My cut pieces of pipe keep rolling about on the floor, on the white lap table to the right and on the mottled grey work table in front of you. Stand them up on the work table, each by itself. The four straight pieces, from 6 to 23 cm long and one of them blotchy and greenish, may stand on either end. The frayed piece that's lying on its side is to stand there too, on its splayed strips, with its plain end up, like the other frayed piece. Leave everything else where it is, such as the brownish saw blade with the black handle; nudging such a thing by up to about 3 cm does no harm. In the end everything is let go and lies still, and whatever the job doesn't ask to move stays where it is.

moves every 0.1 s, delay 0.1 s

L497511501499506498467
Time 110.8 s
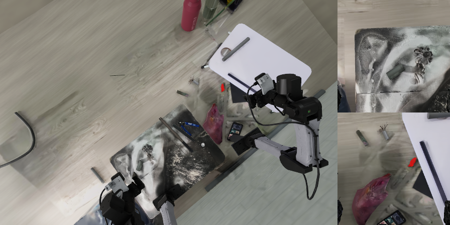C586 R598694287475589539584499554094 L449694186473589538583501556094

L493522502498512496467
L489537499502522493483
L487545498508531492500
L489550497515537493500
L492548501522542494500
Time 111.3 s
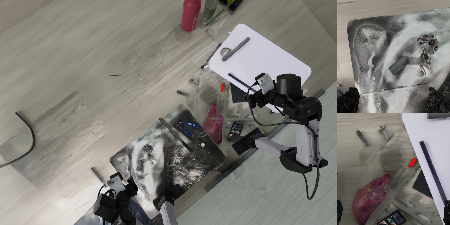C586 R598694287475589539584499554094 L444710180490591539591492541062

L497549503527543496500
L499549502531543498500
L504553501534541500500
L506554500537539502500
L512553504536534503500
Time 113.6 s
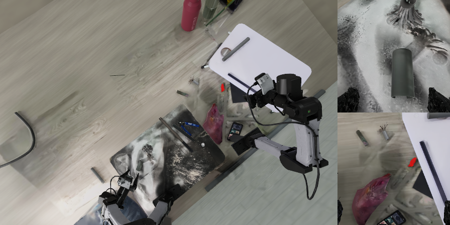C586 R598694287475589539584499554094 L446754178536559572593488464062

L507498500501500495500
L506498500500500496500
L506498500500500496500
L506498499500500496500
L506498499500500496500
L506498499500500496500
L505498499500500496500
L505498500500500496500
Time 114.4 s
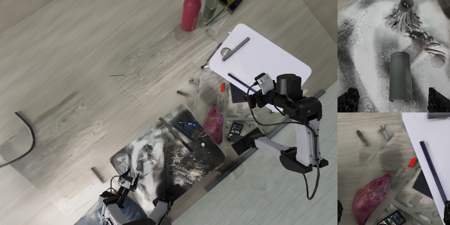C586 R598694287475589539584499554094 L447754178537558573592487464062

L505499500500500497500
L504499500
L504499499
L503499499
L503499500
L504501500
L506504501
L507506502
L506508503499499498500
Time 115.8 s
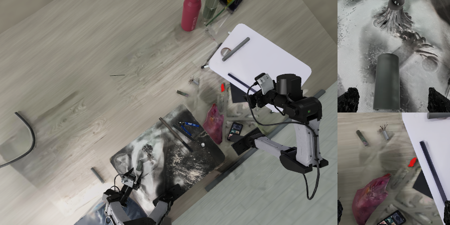C586 R598694287475589539584499554094 L451757179539557572591483463062

L499510505
L499510505
L498510505500498500500
L498510505
L498510505
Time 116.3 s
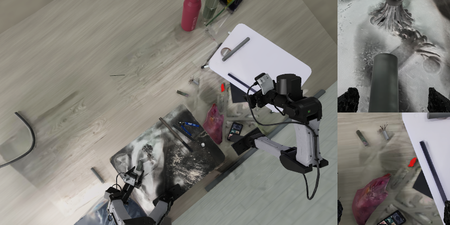C586 R598694287475589539584499554094 L453760181540557572591483463062

L498510506
L498510506
L498510506
L498510505
L496510503498498501500
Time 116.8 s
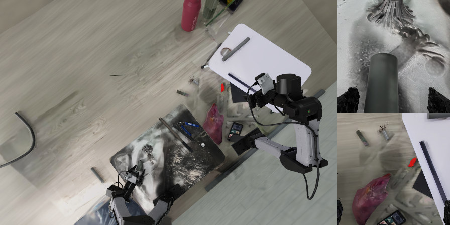C586 R598694287475589539584499554094 L454763182540557572591483463062

L495510500497499502500
L495512497495500502500
L496515495494500503500
L500500500500500500500
hold
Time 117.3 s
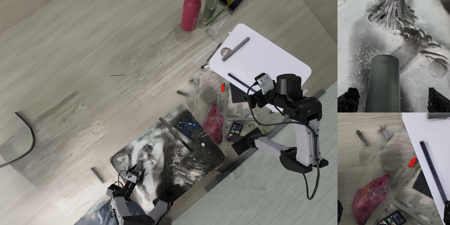C586 R598694287475589539584499554094 L454763183539556573592483464062

hold
hold
L500501500499500500460
L500501500499500500460
L500501500499500500460
L500501499499500500473
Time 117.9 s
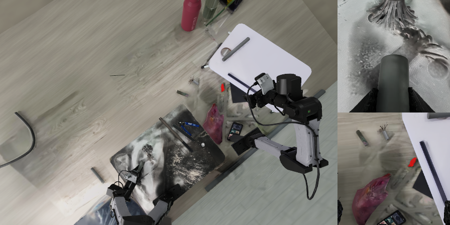C586 R598694287475589539584499554094 L454763183539556573592483464028

L499501499499500500474
L500501499500500500474
L497487495499500500490
L495474492
L496466487489504506490
L494460484480507514490
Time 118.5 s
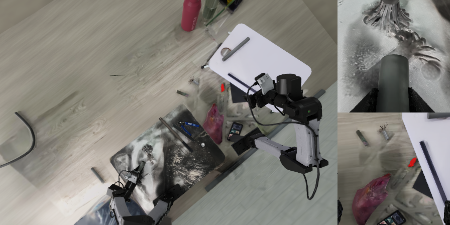C586 R598694287475589539584499554094 L455760182541556572591481463027

L499467483472509518490
L506477483466509518490
L511488482463507517490
L509492479461505518490
L504491478462503522490
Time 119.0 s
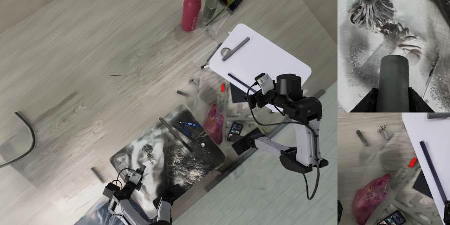C586 R598694287475589539584499554094 L459751179535584541587488452027

L500490478463502525490
L498489477464502527490
L496487476465501529490
L495486475466501531490
L493485474468501533490
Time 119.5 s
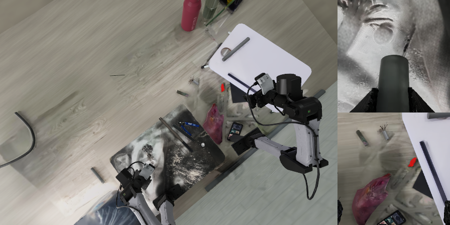C586 R598694287475589539584499554094 L467750174514599498582487444027

L492484474469502534490
L492483473471502535490
L491488473473502534490
L491494473475502532490
L489507475480500526490
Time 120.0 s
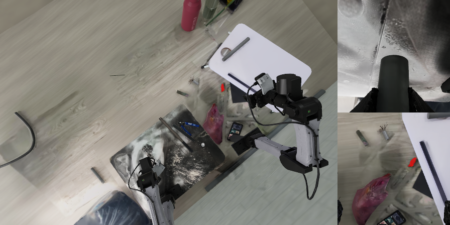C586 R598694287475589539584499554094 L471749168481592465578492438027

L487514481487499521490
L485508489494499516490
L484502499499499513490
L484497505502500511490
L486497505502501510490
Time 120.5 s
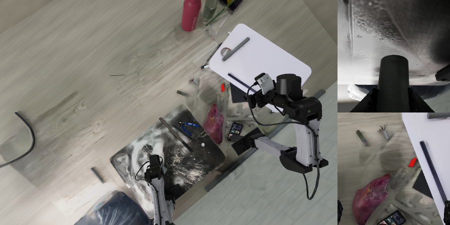C586 R598694287475589539584499554094 L471753162473584453579492439027

L486496505502501509490
L487496504501501509490
L487496504501501508490
L487496504501501508490
L487496504501501508490
L487496504501501508490
L487496504501501508490
L487496504502502508490
L487496504502502508490
L489496503501501507490
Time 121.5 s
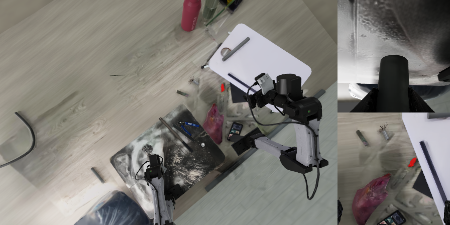C586 R598694287475589539584499554094 L470753163471584454579494439027

L490496503501501507490
L490496503501501507490
L491496502501501506490
L491496502501501506490
L491496502501501506490
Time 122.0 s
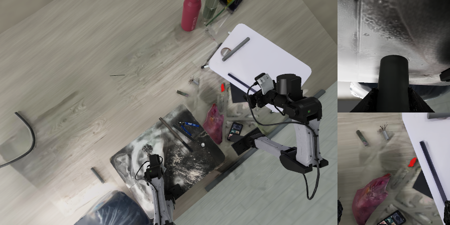C586 R598694287475589539584499554094 L470753163470583454579495439027

L491496503501501506490
L491496503501501506490
L491496503501501506490
L491496503501501506490
L491496502501501506490
L492497503501501505490
L495498502501501504490
L496498502501500503490
L497498502
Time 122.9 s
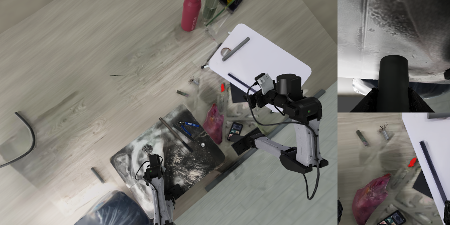C586 R598694287475589539584499554094 L469753163467582454579497439027

L497498502
L497501502
L497504502
L497507503
L497509502501501502490
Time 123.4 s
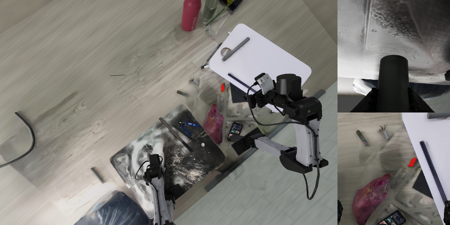C586 R598694287475589539584499554094 L468753163467583454579498439027

L497509500
L497509500
L497509501
L497510501
L497511500
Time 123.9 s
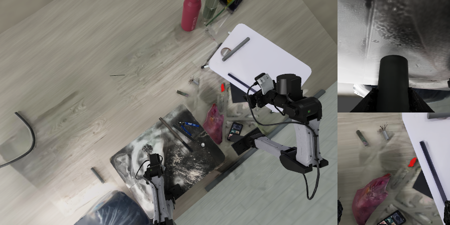C586 R598694287475589539584499554094 L468756164466583455579499439027

L497509500
L498508502502501501490
L499508504503500500490
L501508504503500499490
L500500500500500500490
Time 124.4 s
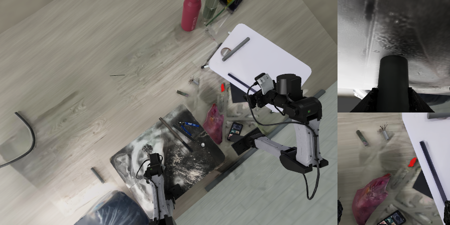C586 R598694287475589539584499554094 L468758164466583455579499439027

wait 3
L500500500500500500540
L500500500500500500540
L500500500500500500540
L500500500500500500514
L500500500500500500509
hold
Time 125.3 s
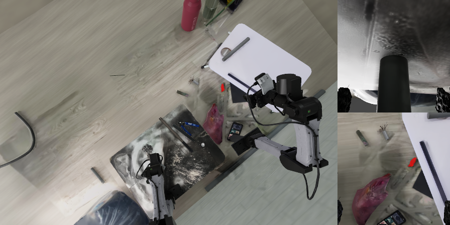C586 R598694287475589539584499554094 L468758164466583455579499439078

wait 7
L501486504
L503471508501499500500
L495446505503493498500
L487428497505487497500
L465434485508479496500
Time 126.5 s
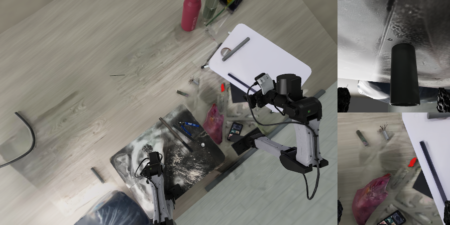C586 R598694287475589539584499554094 L465747169467585458582504443078

L448449477508475496500
L435476478507477496500
L430494488508481497500
L426511496510486499500
L419518502514487503500
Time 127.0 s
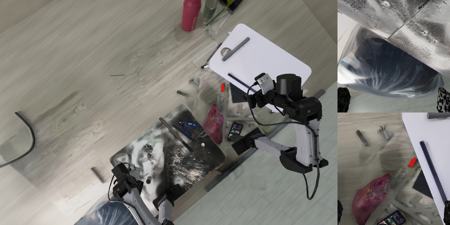C586 R598694287475589539584499554094 L440737160485589457598507479078

L416523504518487507500
L412526505521487509500
L413533505522487510500
L414538506523487511500
L417545508523487511500
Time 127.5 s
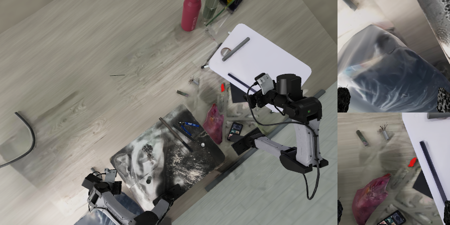C586 R598694287475589539584499554094 L410750155489594469599513505078

L419550510523486512500
L421554513523486513500
L423557514522485514500
L426559516522484515500
L426560517522483516500
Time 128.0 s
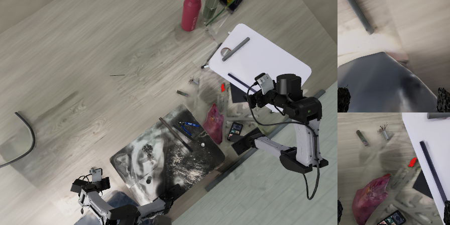C586 R598694287475589539584499554094 L387776155488598485595516527078

L429561515523483516500
L430562513524482517500
L434562502527482517500
L436562493529481517500
L442556486528483517500
